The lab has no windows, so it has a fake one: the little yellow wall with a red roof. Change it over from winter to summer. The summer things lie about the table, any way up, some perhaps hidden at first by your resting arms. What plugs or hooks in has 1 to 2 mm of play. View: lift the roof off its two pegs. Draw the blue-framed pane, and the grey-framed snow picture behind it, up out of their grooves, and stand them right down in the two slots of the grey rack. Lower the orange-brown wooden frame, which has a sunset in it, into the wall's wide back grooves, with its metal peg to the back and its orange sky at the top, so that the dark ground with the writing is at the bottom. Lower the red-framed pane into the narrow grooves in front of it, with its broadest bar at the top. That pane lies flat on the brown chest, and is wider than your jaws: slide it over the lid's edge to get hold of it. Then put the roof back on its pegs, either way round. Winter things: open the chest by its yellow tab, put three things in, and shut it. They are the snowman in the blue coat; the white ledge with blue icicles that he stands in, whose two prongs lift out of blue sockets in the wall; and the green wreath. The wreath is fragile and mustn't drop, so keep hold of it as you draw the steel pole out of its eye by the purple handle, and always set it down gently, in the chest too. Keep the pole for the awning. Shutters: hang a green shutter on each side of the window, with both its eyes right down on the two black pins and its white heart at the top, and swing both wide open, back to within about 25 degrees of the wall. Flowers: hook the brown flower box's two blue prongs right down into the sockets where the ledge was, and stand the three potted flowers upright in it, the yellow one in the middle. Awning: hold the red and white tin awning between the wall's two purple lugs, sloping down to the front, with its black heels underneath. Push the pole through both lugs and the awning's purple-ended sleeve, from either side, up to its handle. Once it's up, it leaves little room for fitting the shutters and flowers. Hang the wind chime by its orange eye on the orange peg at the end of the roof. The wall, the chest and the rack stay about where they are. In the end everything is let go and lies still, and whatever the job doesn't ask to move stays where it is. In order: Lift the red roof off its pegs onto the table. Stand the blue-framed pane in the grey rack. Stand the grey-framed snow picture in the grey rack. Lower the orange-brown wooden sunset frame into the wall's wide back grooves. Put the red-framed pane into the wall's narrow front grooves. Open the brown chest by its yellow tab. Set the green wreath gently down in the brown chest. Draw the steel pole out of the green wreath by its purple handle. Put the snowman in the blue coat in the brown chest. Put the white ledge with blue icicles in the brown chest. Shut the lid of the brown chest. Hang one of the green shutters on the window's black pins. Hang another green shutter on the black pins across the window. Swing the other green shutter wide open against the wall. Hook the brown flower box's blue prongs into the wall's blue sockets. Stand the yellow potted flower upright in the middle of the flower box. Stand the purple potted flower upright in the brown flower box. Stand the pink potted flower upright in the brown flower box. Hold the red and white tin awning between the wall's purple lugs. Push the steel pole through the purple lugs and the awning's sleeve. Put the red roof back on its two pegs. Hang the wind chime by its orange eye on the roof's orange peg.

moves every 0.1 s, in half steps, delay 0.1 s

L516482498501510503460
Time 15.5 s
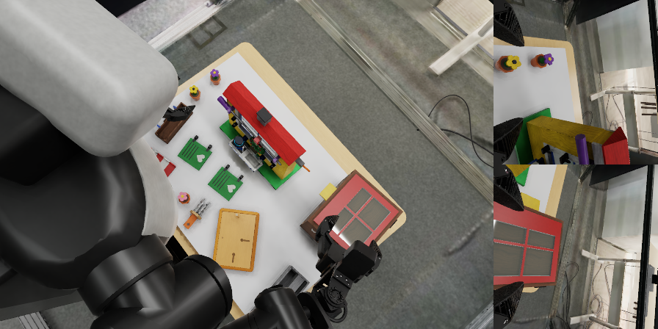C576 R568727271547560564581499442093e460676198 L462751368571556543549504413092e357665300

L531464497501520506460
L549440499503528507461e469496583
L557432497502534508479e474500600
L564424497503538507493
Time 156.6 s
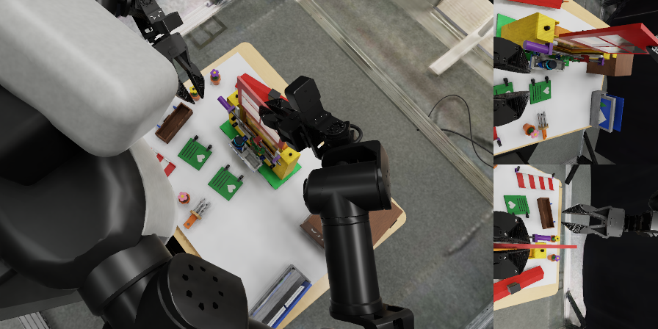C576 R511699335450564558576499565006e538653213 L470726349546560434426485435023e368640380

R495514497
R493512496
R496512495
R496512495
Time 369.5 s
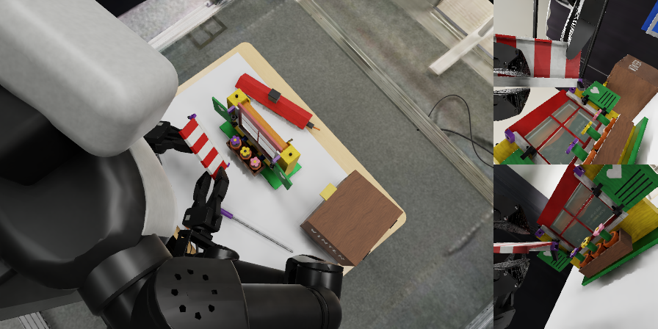C576 R481740311519524595420561500035e530666232 L478735324596478482527553580014e382682337

R503504524e497502522
R504506522e499502523
R504502522
R503504517
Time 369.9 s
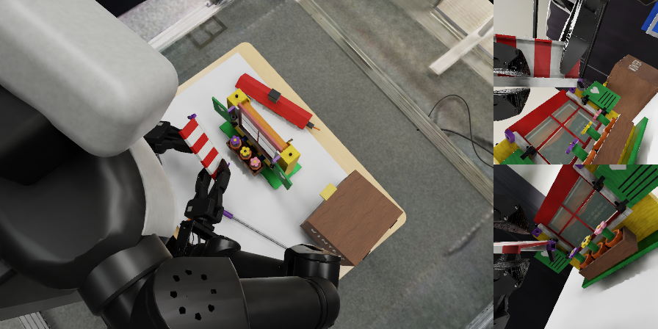C576 R482741315519524595420561501035e530666236 L478735324596478482527553580014e382682337

R502502516
R502502511
R501502513
R503504514
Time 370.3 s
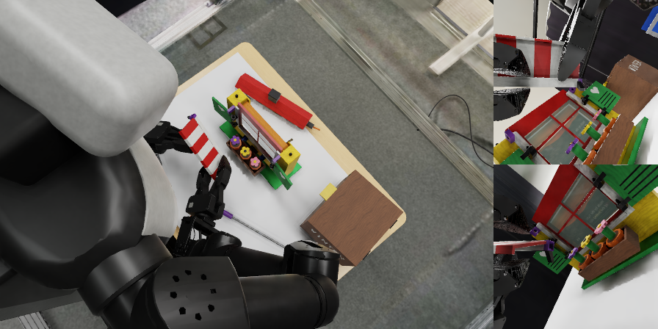C576 R483741318519524595420561500035e530666237 L478735324596478482527553580014e382682337

R503502514
R502500508501500498489
R499500504501500498489
R499500502500500500492
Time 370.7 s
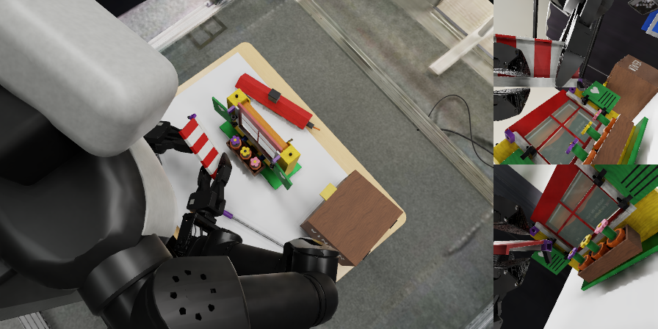C576 R483742319519524595421561501027e529666238 L478735324596478482527553580014e382682337

hold
hold
hold
hold
R498500499500500500476
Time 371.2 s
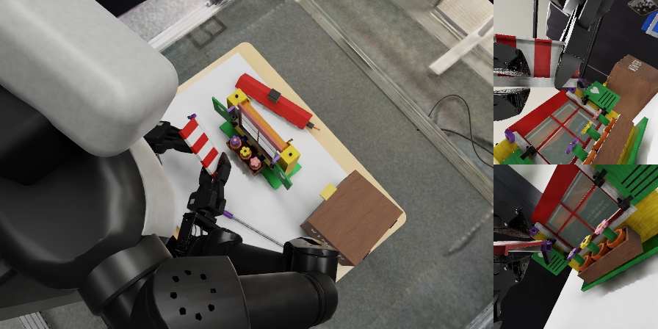C576 R483742320519524595421561501025e529666238 L478735324596478482527553580014e382682337

R498500499500500500476
R498500499500500500485
R498500499500500500486
R498500499500500500486
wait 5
L500500500500500500518
L500500500500500500518
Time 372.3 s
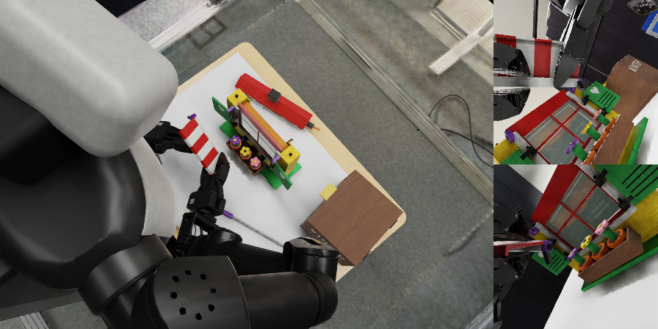C576 R483742320519523595421561501015e529666238 L478735324596478482527553580015e382682337

L500500500500498500515
L500498500500500500506
hold
hold
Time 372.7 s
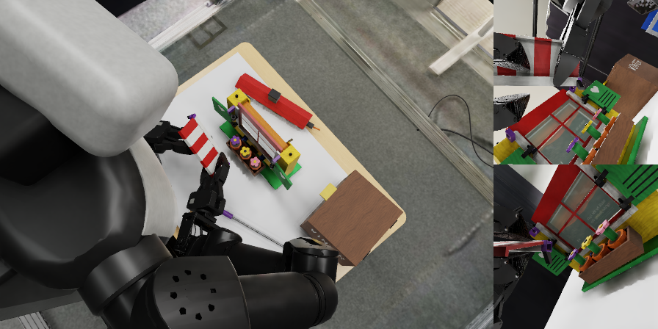C576 R483741320519523595421561501015e529666238 L477735324596478482527553580030e382682337

hold
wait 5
L477506502
L454510508
L445520514498496503500
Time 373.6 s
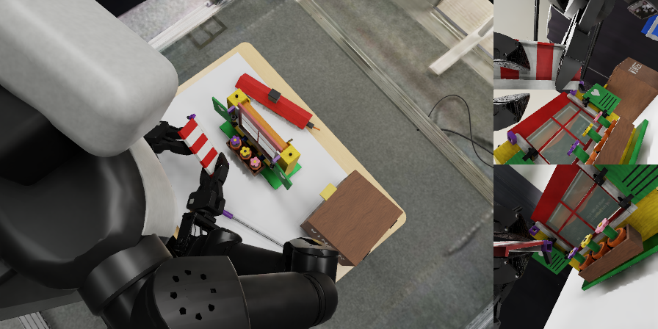C576 R483742319519524595421561500015e529666237 L474735324595476481529553580030e381681337

R504498501 L446522512497496505500
R526488483 L466522504490494508500
R547478466 L487522498484492513500
R542482477 L497512498489494509500
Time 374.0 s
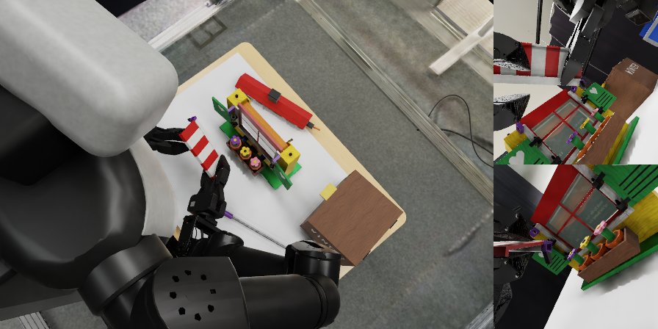C576 R486740315519524595420560500015e532664235 L468738325597480487523560577030e377680335

R539480481 L496510492487496508500
R549472470 L498516492482494512500
R563472460 L498516489479494513500
R541480479 L496512492487496508500
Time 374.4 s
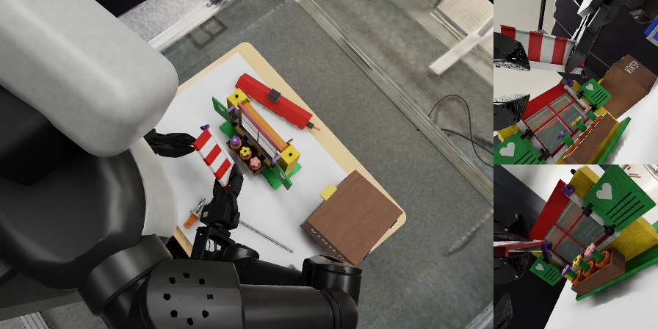C576 R495736309519524595420560500015e537658230 L468740323599485492516570570030e375679335

R538480479e523468494 L497512493487496508500
R547472469e528456487 L497518493482492512500
R563472460 L498516489479492513500
R543480478 L496512492487496508500
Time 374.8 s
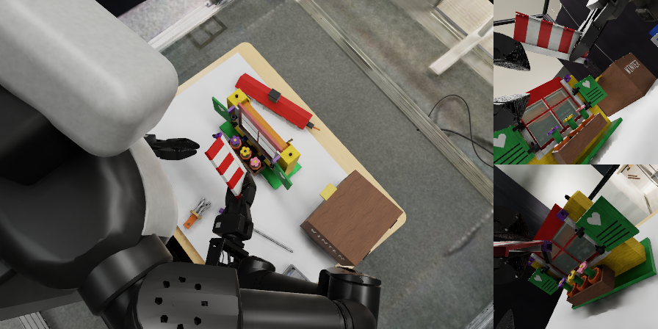C576 R503732302519524595420560500015e542650225 L469742321600491497509578562030e373678335

R541480479 L497512493487496508500
R549472470 L497518493482494512500
R563472460e521448476 L497516486478494514500
R542480477e515466496 L497512493486496510500
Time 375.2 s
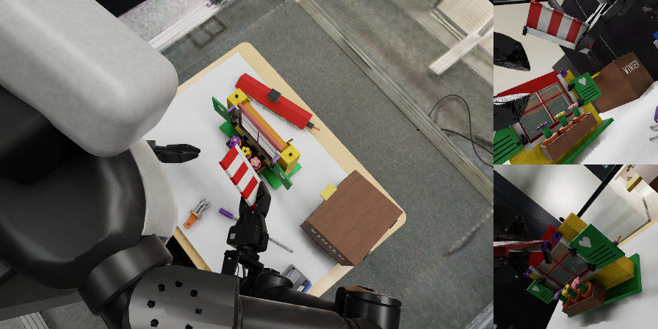C576 R512728295519524595420560500015e545643219 L470744319600497502501585553030e371677335

R541480479 L497514491483494511500
R550474468 L499524487474490517500
R542482477 L497514486481494511500
R521492494 L499514487481494511500
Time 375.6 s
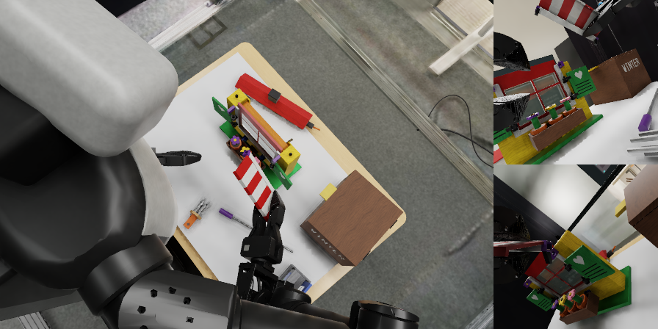C576 R519725289519524595420561501015e547637216 L471745316600504506494591541030e369676336

R507494504 L499524487473490518500
R507496504 L500520478468490519500
R507496504e498496489 L500520478468490519500
R505496503e499496487 L501522481469490518500
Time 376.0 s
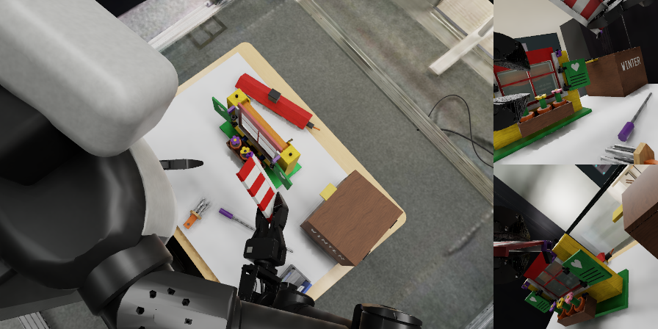C576 R519725290519524595420561500015e547636215 L472750313598519510479596520030e367675336

R506496502 L501522481469490518500
L501522481469490518500
L502520482469488518500
R501498503 L501520484469488518500
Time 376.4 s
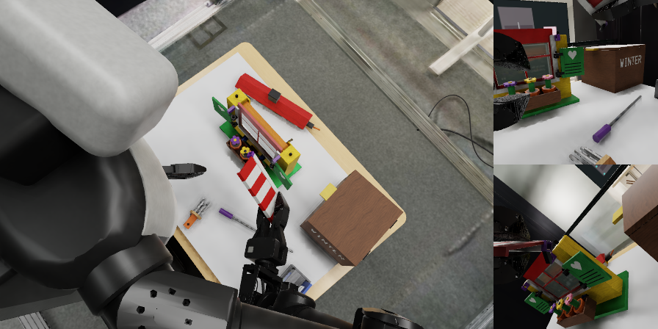C576 R519725290519524595421561501015e547636214 L473754308593534511466594495030e366674336

R501498503 L504520483469490518500
L503522485471490519500
L503520485471490519500e491496489
L502520482469488518500e492496487
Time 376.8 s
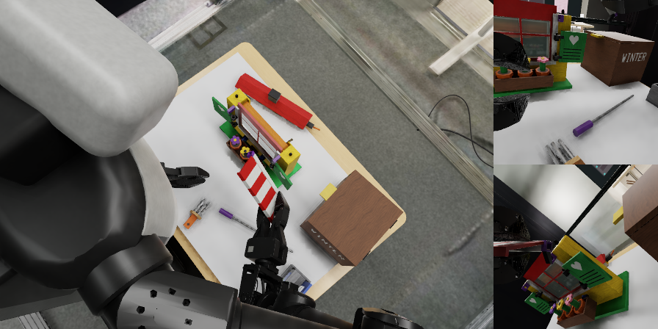C576 R520724290519524595421561501015e547636214 L474758304587548508455585472030e365673336

L503520485469486518500
L505520482469490518500
L507518483469490518500
L507518483469488518500
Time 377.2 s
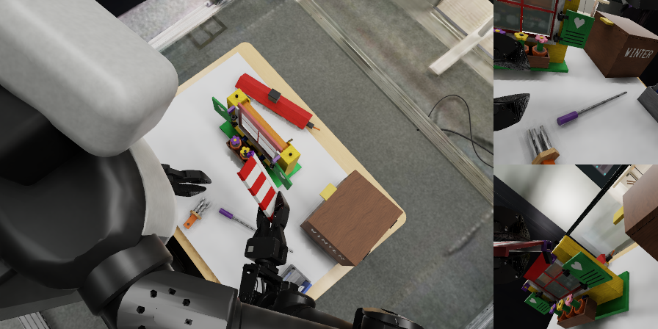C576 R520724290519524595421561501015e547636214 L475762300579561502448569450030e365674334

L507518483470488516500
L507520483469488518500
L506520484469488518500
L508516484470488516500
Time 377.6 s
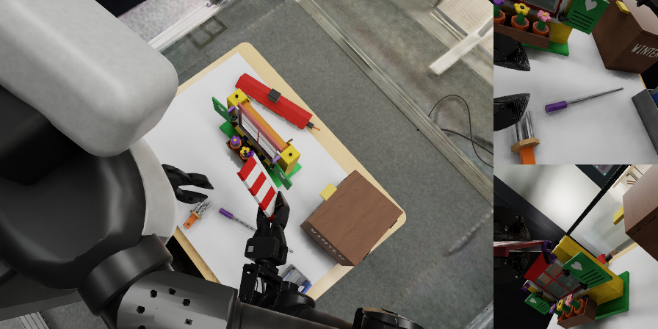C576 R520724290519524595421561501015e547636214 L476765295571570493445549432030e366675333

L507518483469490518500
L508518484469488518500
L509518489473488516500
L506512494483492511500
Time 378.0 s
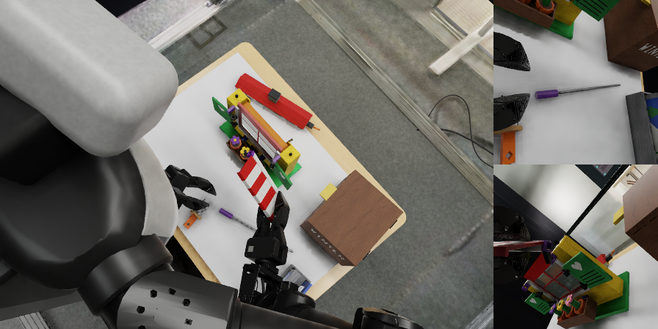C576 R520724290519524595421561501015e547636214 L477768290563575481446525419030e368676331

L504512498487494508500
L501514491483494511500
L502514494483494511500
L501512498487494508500
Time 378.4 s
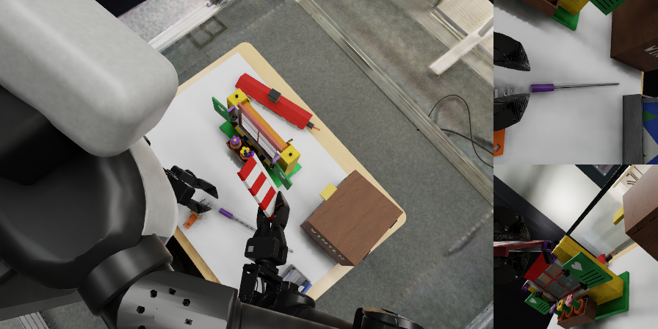C576 R520724290519524595421561501015e547636214 L478770289559577475448512415030e370678329

L501514498487494508500
L500514493484494509500
L501512496487494508500
L500508500494498506500
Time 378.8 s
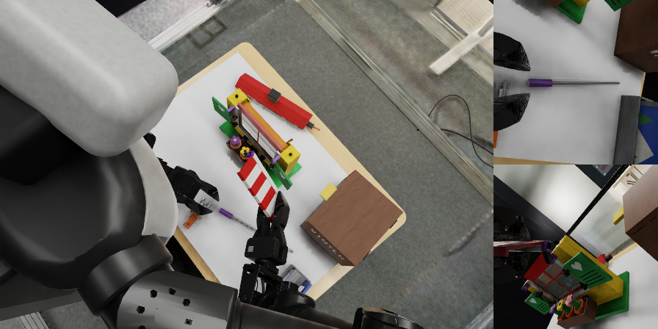C576 R520724290519524595421561501015e547636214 L479772287556577470451502413030e372679328

L499506502
L499506502
L496506499
L496506499
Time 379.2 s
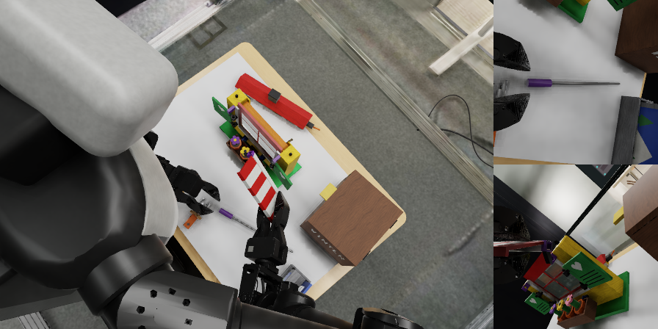C576 R520724290519524595421561501015e547636214 L479772287555577469451501413030e373679328

L496504499
L496504499
L496504499
L496504499
L496504499
L497504501
L497504501
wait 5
L512518493
L519532489
L521532490
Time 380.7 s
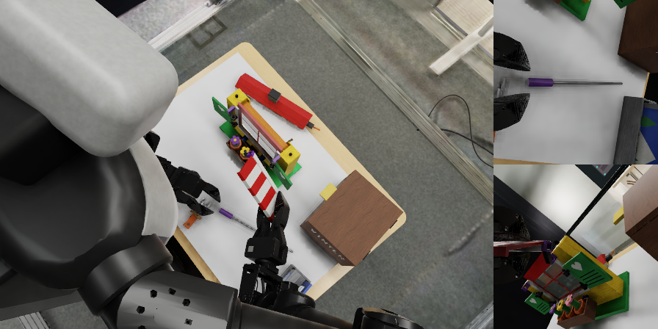C576 R520724290519524595421561501015e547636214 L481776286555578469451500413030e375680327

L517526489
L516520491
L513514492502500501500
L512512493
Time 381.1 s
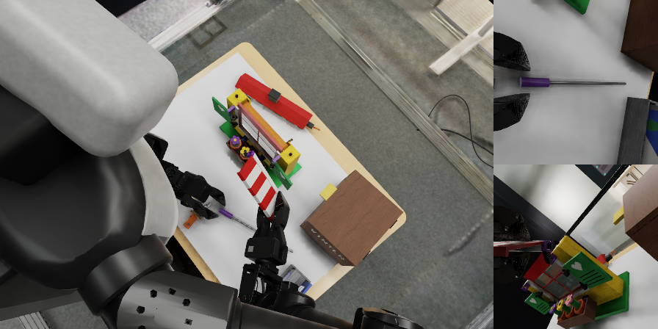C576 R520724290519524595421561501015e547636214 L483780285555578470451500413030e379682325

L511510495
L507508497
L507506497
L509508494
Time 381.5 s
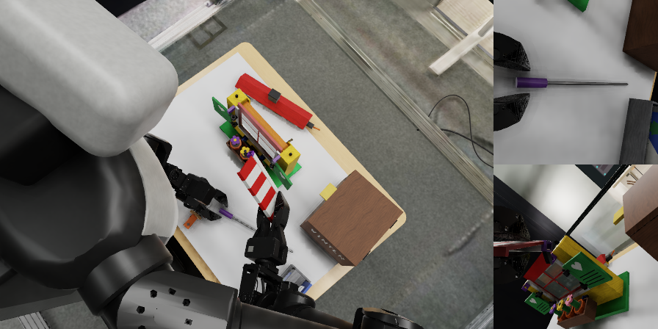C576 R520724290519524595421561501015e547636214 L485782284554578470451500413030e382683324

L508508496
L505504496500500500494
L503500499500500500494
L503498499501500498495
